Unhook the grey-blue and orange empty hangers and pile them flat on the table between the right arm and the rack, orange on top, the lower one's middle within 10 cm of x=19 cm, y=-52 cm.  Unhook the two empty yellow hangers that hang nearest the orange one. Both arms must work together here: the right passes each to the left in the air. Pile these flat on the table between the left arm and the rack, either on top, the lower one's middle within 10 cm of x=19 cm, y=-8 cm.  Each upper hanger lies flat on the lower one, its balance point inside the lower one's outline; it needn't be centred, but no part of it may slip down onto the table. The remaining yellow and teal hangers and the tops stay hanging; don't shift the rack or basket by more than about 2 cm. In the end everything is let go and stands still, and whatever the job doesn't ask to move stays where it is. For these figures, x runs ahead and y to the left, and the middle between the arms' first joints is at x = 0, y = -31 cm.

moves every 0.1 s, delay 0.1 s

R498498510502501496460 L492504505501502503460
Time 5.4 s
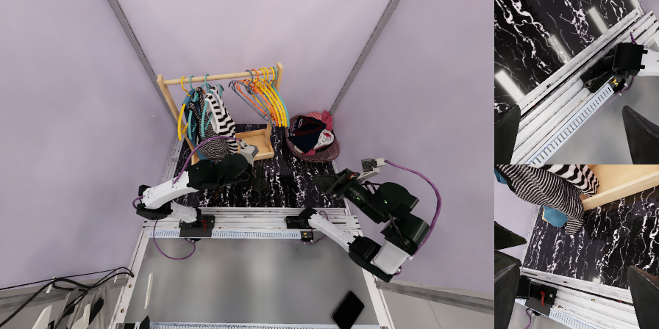C559 R565630317453525585574563523085 L512651325571556543569456443085

R495496521505501492460 L484509510502503506460
R491494535508503487471 L473514516503506509471
R489490547512504483500 L464517518503508511500
R491486544513504485500 L466512512503509510500
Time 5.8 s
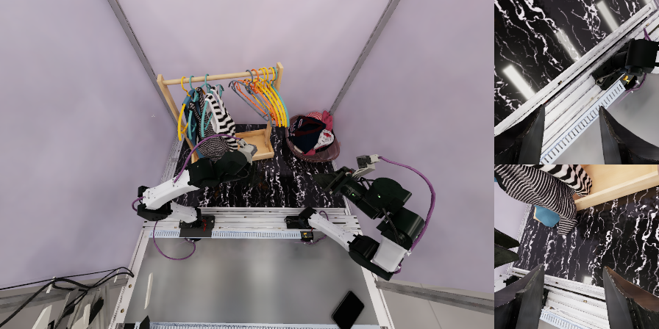C559 R563632322455528585579557523045 L508655329568560543571461442045

R491482545515504485500 L466511508504511510500
R492480545517506485500 L466513506504513510500
R496480541517507487500 L469515505503512510500
R493480543517507485500 L465516507503511510500
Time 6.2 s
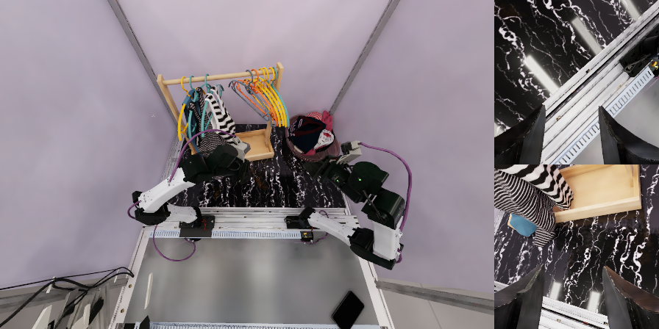C559 R559631334461528587587541526045 L497659334564566540572469438045

R490479544518506483500 L464515506503513510500
R492479537517506486500 L469513504502512508500
R489480538517507485500 L467514504503512509500
R489479539518508484500 L467515502503513509500
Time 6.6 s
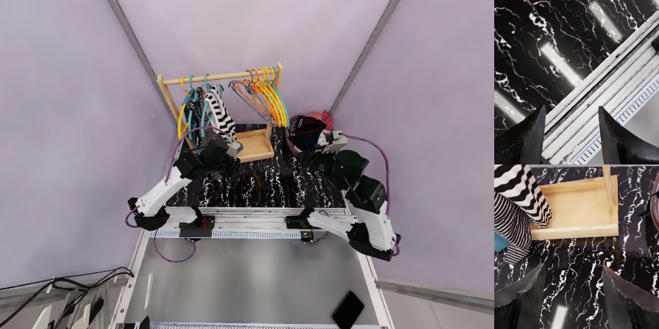C559 R554630346467525591593523527045 L486664339559571538571476434045

R493479532516507487500 L473513500502512507500
R491480534516509485500 L468514502502512507500
R490479534517509484500 L467515501502513508500
R491481527515508487500 L474513498502512506500
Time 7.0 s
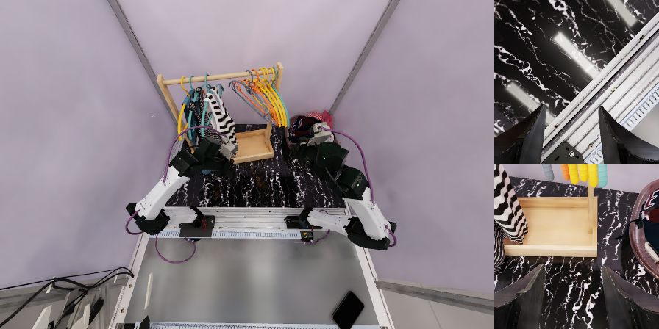C559 R549629356475521594597504525045 L477669342556576535568483429045

R491480528515509486500 L471514499502512507500
R490478528516510485500 L470515498502513507500
R493479522514508488500 L476512498501511505500
R488483523514509485500 L473514498501511505500
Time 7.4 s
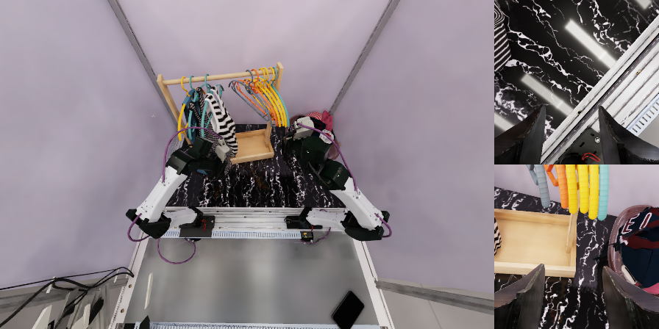C559 R543627365482515597597485520045 L466674344551579532565488425045

R487482523515510484500 L472514497501513505500
R483480525516512482500 L466518497501513506500
R480483526515513480500 L463519498502513506500
R481484523514514480500 L466519495502515506500
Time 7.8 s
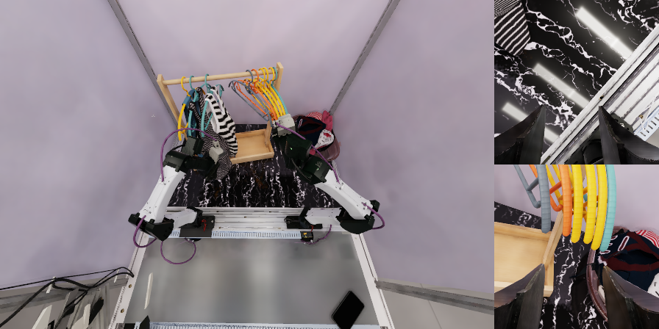C559 R536626373490507599593466512045 L456679346547583530562493422045

R484483519514514481500 L468518494502515505500
R486483515513514482500 L469517494502515505500
R488484512512513483500 L470517493502515504500
R488486510510513483500 L471517492502515503500
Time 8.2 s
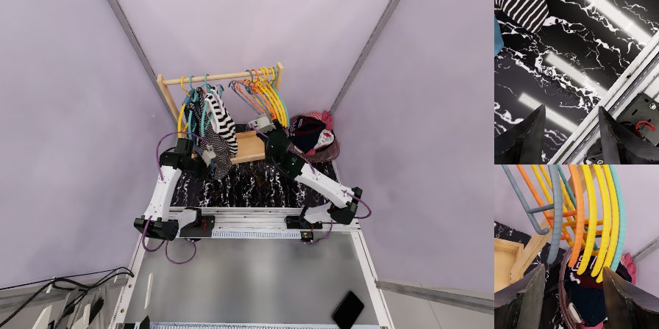C559 R527626381500498600583445499045 L443685346543586528557498418045

R488489508509513483500 L472516492502515503500
R488491507508512484500 L473516491502515502500
R487492507507512484500 L475516490502515502500
R488492506506511484500 L476517489502515501500
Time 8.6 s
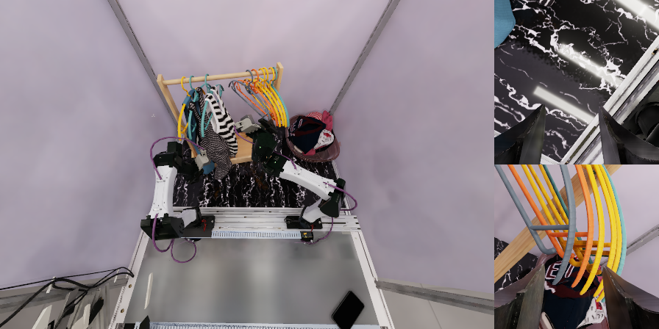C559 R520627386509491599570430487045 L431690346540588527551503414045

R490491506506511485500 L479516488501514500500
R495486502505508490500 L488511490501512499500
R497482502505507492500 L495508491501511498500
R498479502505507493500 L499507492500510497500
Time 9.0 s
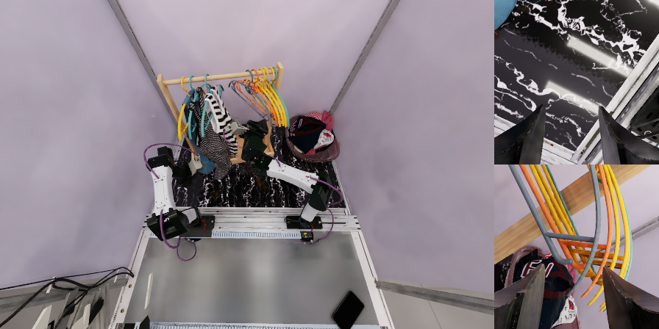C559 R515631390515487598553417481045 L422695344538589526545507411045

R497480503505506494500 L500506491500508496500
R498485503504505494500 L501505492499506496500
R500488503503504495500 L505503493499505495500
R502485503503504496500 L509502494498504495500
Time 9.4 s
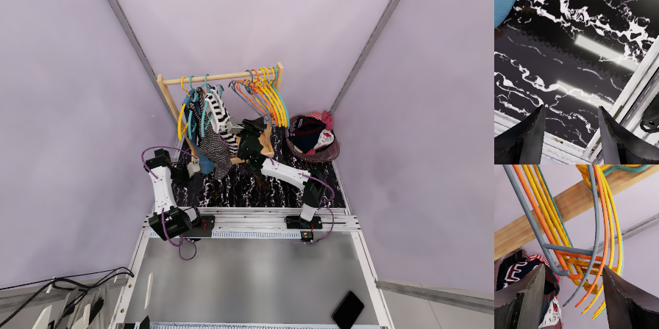C559 R512630392518483597544413477045 L419696343537589526539510409045

R502483503503504497500 L510501494498503494500
R501485504503503497500 L510501494497502494500
R501487506503503497500 L510501494497502494500
R503488505502503498500 L510501494497501494500
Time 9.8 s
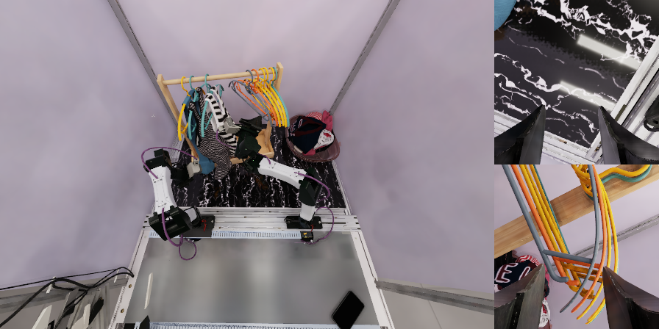C559 R510630394519481596538411476045 L419697343538589525537510408045

R504487503503502500500 L509500494498501495500
R505486500503501501500 L506500496499500496500
R505485499503501503500 L504500497
R505486499503501503500
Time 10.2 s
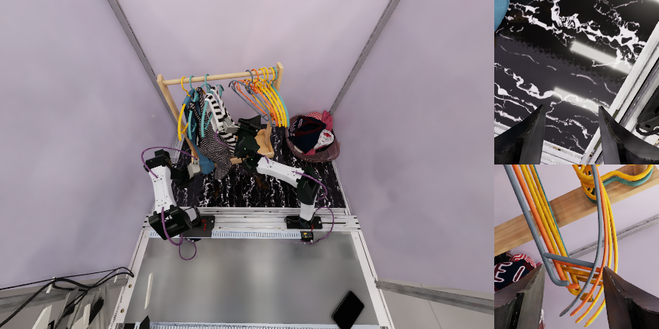C559 R510630395520481596534409475045 L421697342541588523537507407045

R505487499503501503500
R505489499502500503500
R503494500
R502496500
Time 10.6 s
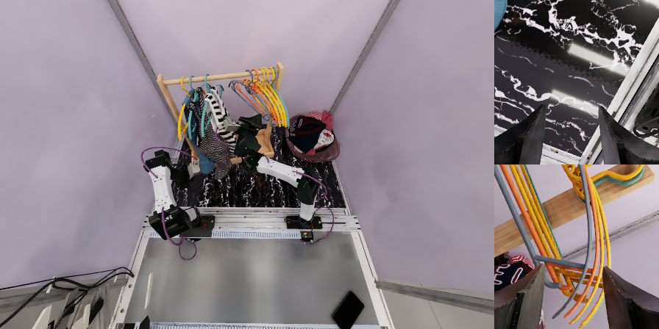C559 R510627395521479596536411473045 L421697342543587523537506407045

R501497500
hold
hold
hold
hold
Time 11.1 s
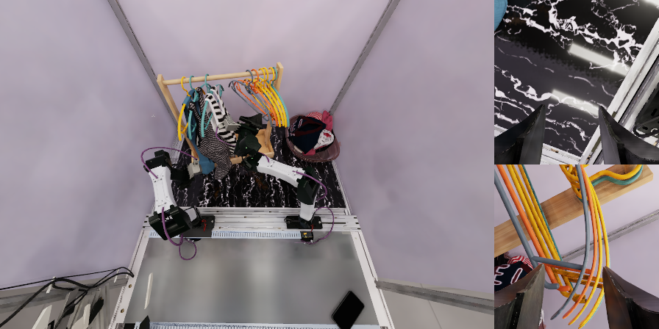C559 R511627395521479596536411473045 L422697342543587523537506407045

hold
R501498499
R501497499
R501497499
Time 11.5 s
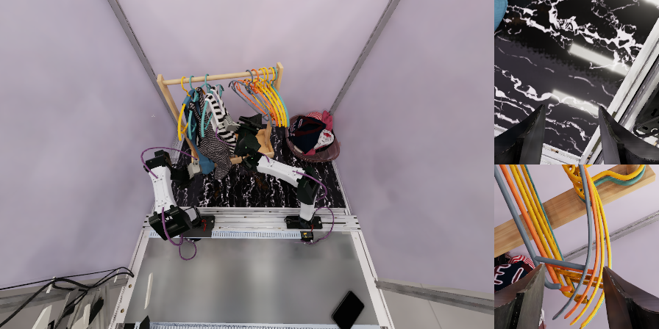C559 R511627395521480596536411473045 L422697342543587523537506407045

R501497499
R502494504501501498500
R503491510501501495500
R504487517501502492500
R502489522500502489500
R498494524499502486500
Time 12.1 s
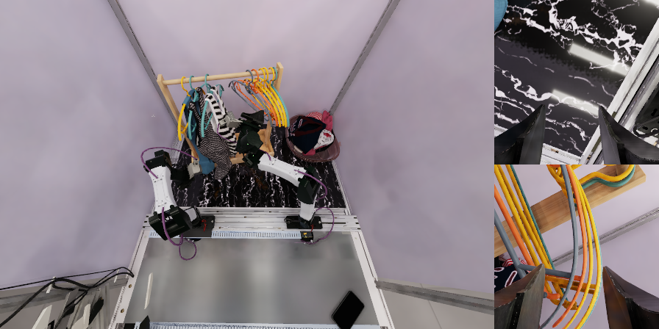C559 R513624397522478595536411471045 L422697342543587523537506407045

R492501526497502485500
R487510522496501485500
R485513521495500486500
R487513519496500488500
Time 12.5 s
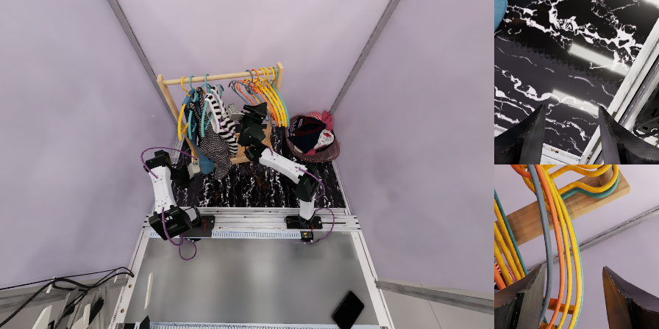C559 R516618402523475594530410469045 L422697342543587523537506407045

R489510518497500490500
R490511516497500492500
R490513515497500493500
R490514515497500493500
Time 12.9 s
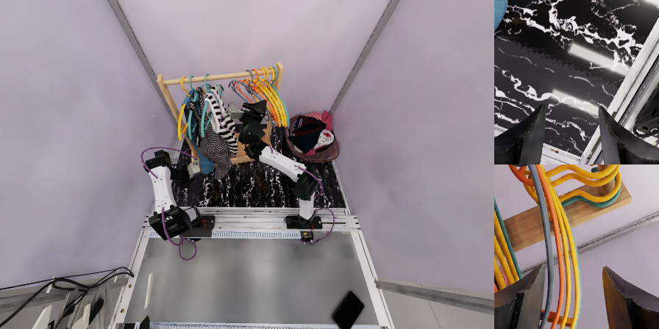C559 R516617405522475594526408469045 L422697342543587523537506407045

R490514516497500494500
R491514517497500494500
R490514515497500495500
R490515512497500495500
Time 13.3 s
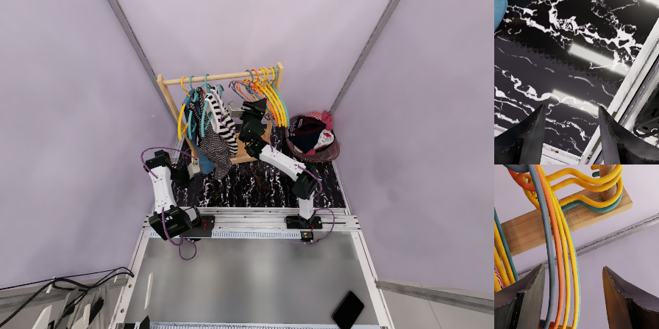C559 R516616407522475594524408470045 L422697342543587523537506407045

R489515509498500496500
R489516508498499496500
R489516508498500497500
R489516508498500496500
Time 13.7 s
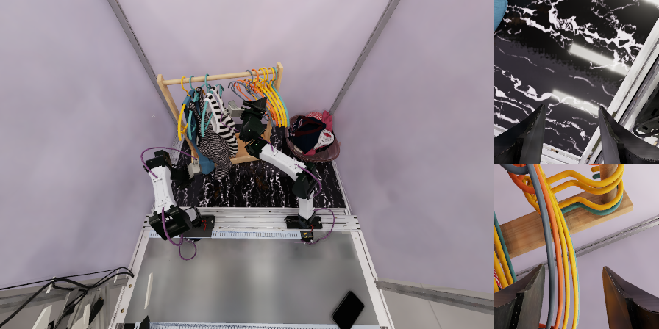C559 R516616408522475594523407470045 L421697342543587523537506407045

R490515507498500497500
R494509504
hold
R502496498
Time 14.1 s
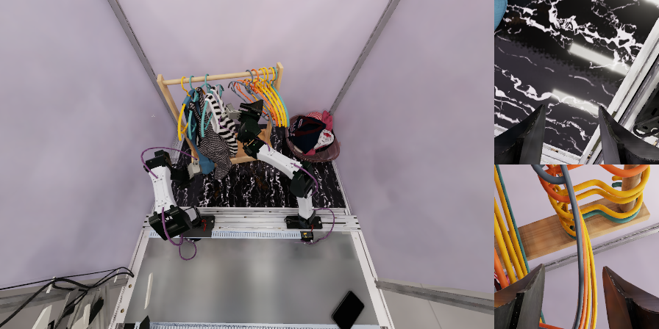C559 R513621411521477595520406473045 L421697342543587523537506407045

R502496498
R502496498
R502496498
R502497498
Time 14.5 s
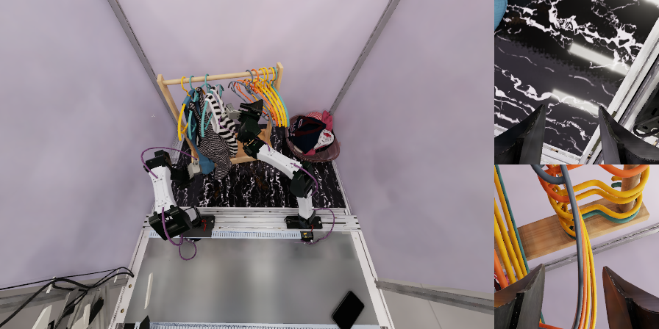C559 R513621411521477595520406472045 L421697342543587523537506407045

R502497498
R501497498
R501498498
R501498499
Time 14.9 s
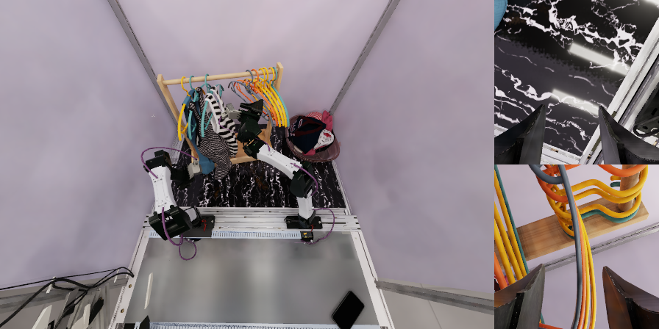C559 R514621411521476595520406472045 L421697342543587523537506407045

R501498499500500500460
R501498499500500500460
R501498499500500500470
R501499499
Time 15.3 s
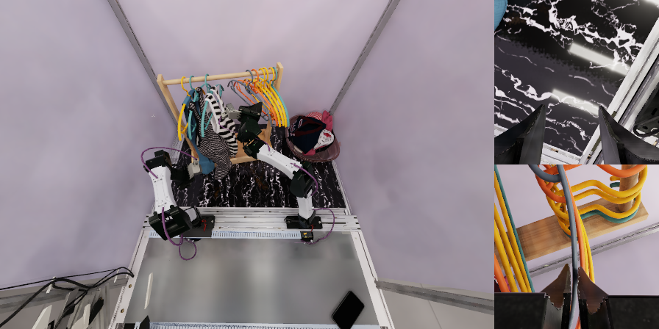C559 R513621411521476595520406472005 L421697342543587523537506407045

R501498499
R501499499
R501495499
R501492499
R502488499
R502485499
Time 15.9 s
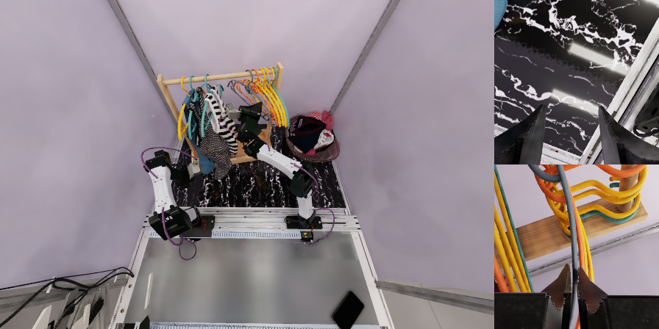C559 R514620411521476595520406472005 L421697342543587523537506407045

R501489499
R500494500
hold
hold
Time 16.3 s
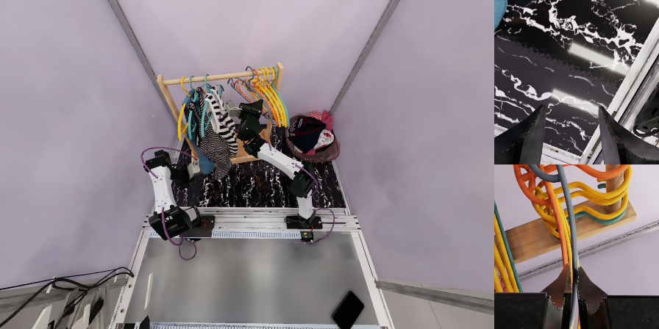C559 R514617410521475595521407471005 L421697342543587523537506407045

hold
hold
hold
hold
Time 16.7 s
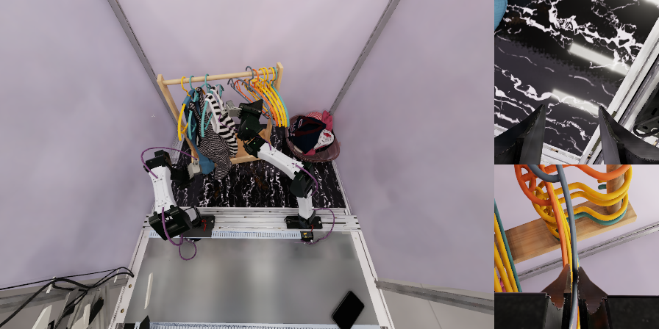C559 R514617410521476595520406472005 L421697342543587523537506407045

R499502501
R499503501
R499503501
R498499500
R497496500
R498491496
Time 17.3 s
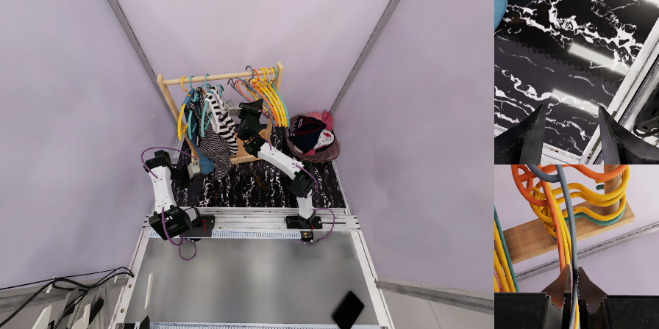C559 R514615410521476595520406472005 L421697342543587523537506407045

R500490493
R501493489
R503490484
R507489477498500499496
